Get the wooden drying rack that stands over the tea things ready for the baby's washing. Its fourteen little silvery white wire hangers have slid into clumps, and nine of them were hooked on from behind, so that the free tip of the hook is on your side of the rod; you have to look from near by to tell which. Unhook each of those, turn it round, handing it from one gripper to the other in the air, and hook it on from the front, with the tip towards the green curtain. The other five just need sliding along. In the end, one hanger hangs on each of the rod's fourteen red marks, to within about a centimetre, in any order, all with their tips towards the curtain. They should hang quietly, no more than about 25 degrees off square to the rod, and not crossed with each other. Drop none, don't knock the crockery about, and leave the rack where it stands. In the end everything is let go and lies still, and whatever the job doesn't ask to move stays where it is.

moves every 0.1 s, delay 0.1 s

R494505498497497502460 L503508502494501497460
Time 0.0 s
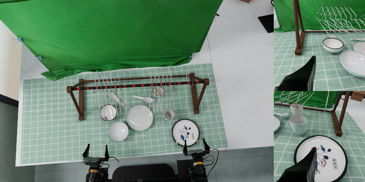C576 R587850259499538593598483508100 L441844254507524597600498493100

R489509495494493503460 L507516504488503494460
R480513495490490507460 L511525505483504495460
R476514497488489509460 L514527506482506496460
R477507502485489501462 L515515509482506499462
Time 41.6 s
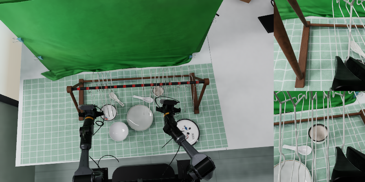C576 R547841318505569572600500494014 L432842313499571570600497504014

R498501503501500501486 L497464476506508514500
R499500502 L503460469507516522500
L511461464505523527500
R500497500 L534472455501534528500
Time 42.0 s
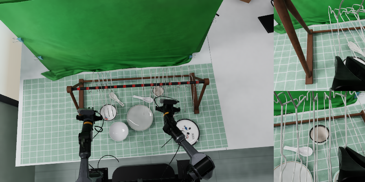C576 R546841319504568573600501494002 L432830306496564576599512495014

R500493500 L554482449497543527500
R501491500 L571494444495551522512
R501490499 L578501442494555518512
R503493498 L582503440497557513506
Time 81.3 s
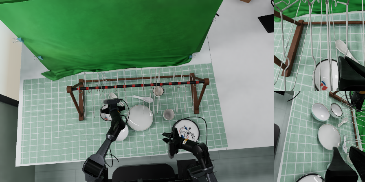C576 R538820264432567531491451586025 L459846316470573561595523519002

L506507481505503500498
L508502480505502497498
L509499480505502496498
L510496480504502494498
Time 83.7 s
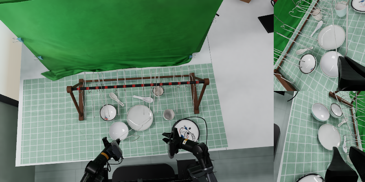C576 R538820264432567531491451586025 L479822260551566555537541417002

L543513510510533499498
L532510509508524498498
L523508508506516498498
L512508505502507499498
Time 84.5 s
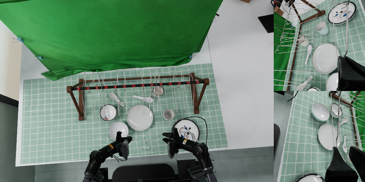C576 R538820264432567531491451586025 L492826262568560541507551414002

L500506503497498499498
L500505503
L500503502
hold
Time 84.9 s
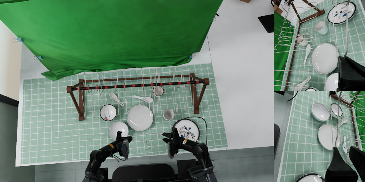C576 R538820264432567531491451586025 L492827263568561540508549413002

hold
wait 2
R492508503
R485516506
R481520509
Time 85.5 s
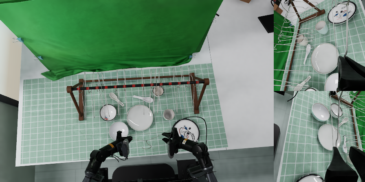C576 R536821265432567531490450586025 L492827263568561541508549413002

R482521510
R487515508
R492509505
R495504502
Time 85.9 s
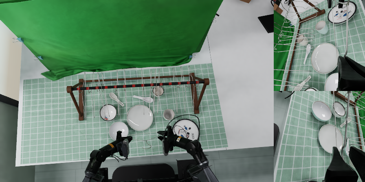C576 R532827267433568530489451586025 L492827263568561541508549413002

R497502501
R498502500
R499501500
R498501500499502501475
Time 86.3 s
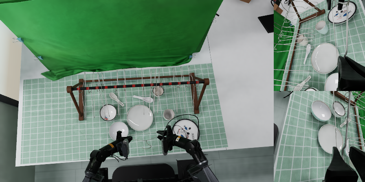C576 R531828268433568531489451586025 L492827263568561541508549413002

R498501500499502501475
R499501500499502501488
hold
hold
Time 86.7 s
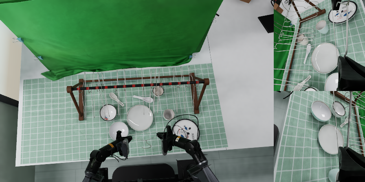C576 R531828268433568531491451587002 L492827263568561541509549413002

hold
hold
hold
L500500499500501500524
L500500499500501500524
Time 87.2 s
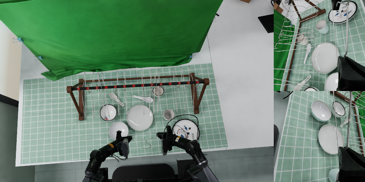C576 R531828268433568531491451587002 L492827263568561541509549413006

L500500499500501500517
hold
L495495496
L489490493
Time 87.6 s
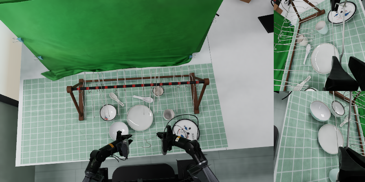C576 R531828268433567531493452587002 L492827263568561541509549413025

L480482490501499500500
L473477487501498501500
L469481498497489502500
L468488510493480503500
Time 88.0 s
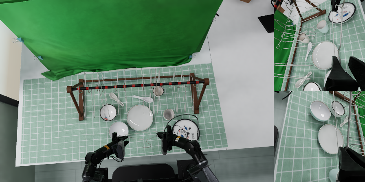C576 R531828268433567531492452587002 L485821260568561542511548413025

R506498499499503500498 L464499530486466502500
R512497500498507499498 L461507544482455501500
R527493502495519498498 L460511555483448498489
R540490504493530498498 L463514559485445495489
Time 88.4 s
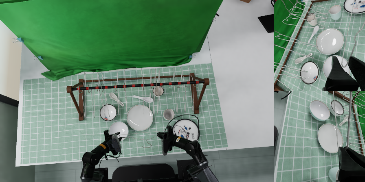C576 R532827268435568534495452588002 L475822269549570552541534415023

R552486507492541499498 L466514558490445492494
R557482510493548500498 L469513557494446490500
R557480515495551502498 L472508555500447488500
R554480518498552504498 L476506554503449487500
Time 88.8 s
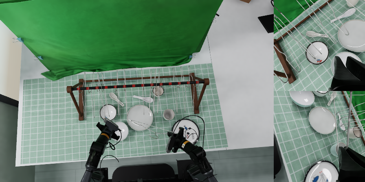C576 R548824269455573552532459585002 L464830286518578560585518451015

R547483522501549504498 L479504551508453486500
R540485525503547504498 L482503549511456486500
R528492529502540504498 L488500539512467489500
R517498532500535504498 L494497529511477492500
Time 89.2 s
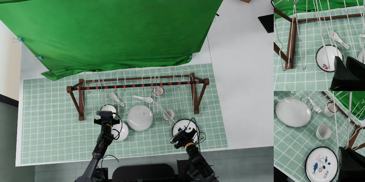C576 R563819275489572568576462553002 L455835303490574567599505510015

R499510544497529508498 L499495517508489496500
R487518555496526512498 L501494509505496498500
R477522565497523516498 L502494505504500500500
R472525570498520518498 L502494504503501500500
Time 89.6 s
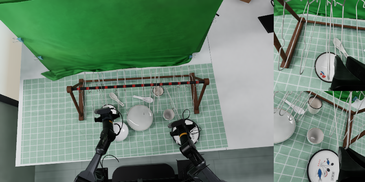C576 R561825288502577564590470532002 L454835306486571569598500520015

R473519563501516518498 L502494504503501501500
R476517554501513517498 L503494504503502501500
R482513541502509513498 L503495503
R486510533502507511498 L503496502
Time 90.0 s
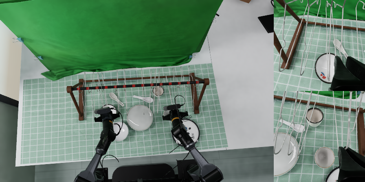C576 R553835308501579562598488514002 L454834307485570570598501520015

R489509526503505509498 L502497502
R490509523503505508498 L501498501
R492509519503504506498
R493508517503504505498
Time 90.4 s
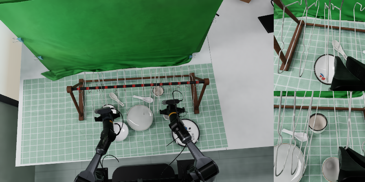C576 R550839313498579562600496509002 L455834307486569571598500519015

R496503513503502503498
R498498509503501502498
R499495507503500501498
R500495507
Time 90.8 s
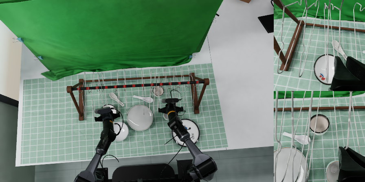C576 R549842315497578562600499506002 L455834307486569571598500519015

R500495506
R500495506
R499496505
R500497504
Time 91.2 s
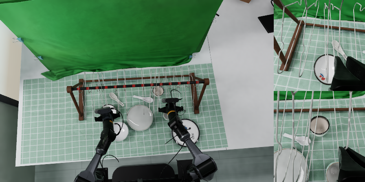C576 R549841317497577563600499506002 L455834307486569571598500519015

R500499502
hold
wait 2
R499505500 L498508508
R498510500 L497515516
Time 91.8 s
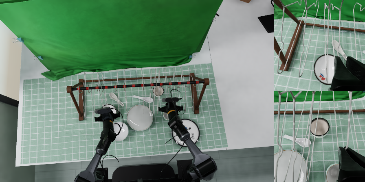C576 R549840317497577564600499506002 L455833307486569571598500519015

R499509499 L496520521
R499508497 L495523522
R500506497 L496517516
R500505497 L497511511
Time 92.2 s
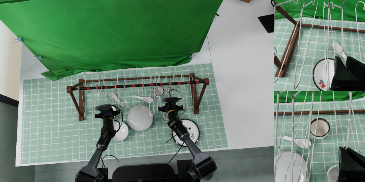C576 R549841318497576565600499506002 L454839313487569571598501517015

R500504497499500500514 L498506506
R500504496499500499513 L498504503
R500497491499500499509 L498504502
R501490487 L498504501
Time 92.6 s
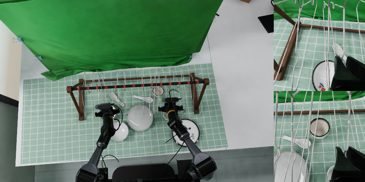C576 R549842318497576565600499506014 L454840315487569571599501517015

R499474480502499504500 L498504501499499500485
R498461475505499508500 L498504502499499500485
R493457462505486506500 L499504501
R488458451504474500500 L499503500
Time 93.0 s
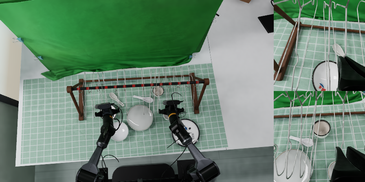C576 R548833312492573568600504508014 L454840315487569571598500518002

R485471442504460491500 L499500500
R483482439504452484500 L499496499
R485493439506447480512 L500493499
R486497440508445480512 L499491498
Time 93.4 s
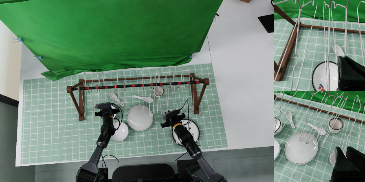C576 R543823293467571562583491555020 L454840316487569571598500518002

R489498442512445482506 L499493498
R489498443515445484500 L499495498
R489497445518445488500 L499496498
R488497447520445490500 L499496498
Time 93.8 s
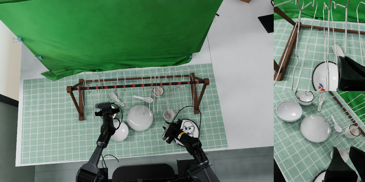C576 R541822276448572546534468588026 L454839316487569571598500518002

R489496456518455494500 L499496498
R491496465514465497500 L499496498
R494496478508480500500 L500496499
R496497487503489501500 L500497499
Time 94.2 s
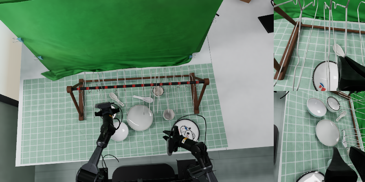C576 R539821267436569535496452588026 L454839315486570570598501518002

R497498492500495502500 L500498500
R497499494499498502500
R497499494498498502500
R497499494
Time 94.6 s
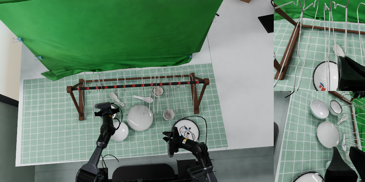C576 R538821265434568533491450586026 L454838315486569571598501518002

R497498495
R499499497
hold
hold
